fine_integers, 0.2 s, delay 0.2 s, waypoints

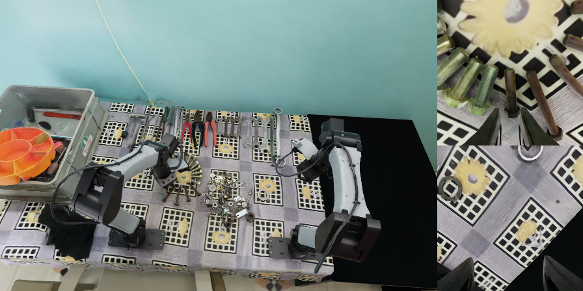R 224 -301 184, 12 11 -99, 63 -78 -1, 57. L 216 215 39, -1 1 -100, -76 -65 0, 17. Camera -179 -10 977, 53 2 -85, 6 -100 1
22362,-30142,18358,-28978,-10165,-2235,5728,21643,21477,3857,-28472,13088,149,1732

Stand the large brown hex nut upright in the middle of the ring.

22376,-30183,18388,-28950,-10169,-2279,5800,19338,15126,9601,-28505,13102,136,1619
